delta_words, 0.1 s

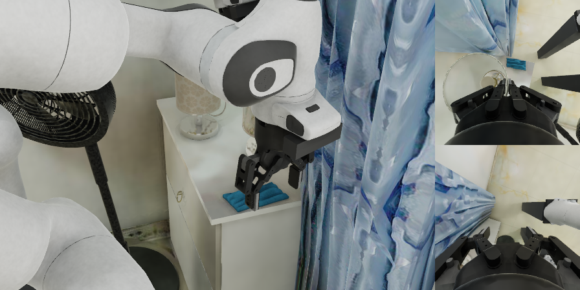R 92 542 654, -1 100 -1, -79 -1 -61, 85. L 73 555 1137, 22 93 -28, -84 4 -54, 7. Camera 848, 0 56 83, 100 0 0

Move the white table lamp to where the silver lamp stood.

R right 0 L left 41 up 6 near 31 tipnear 1 ccw 9 tipright 2 close 7
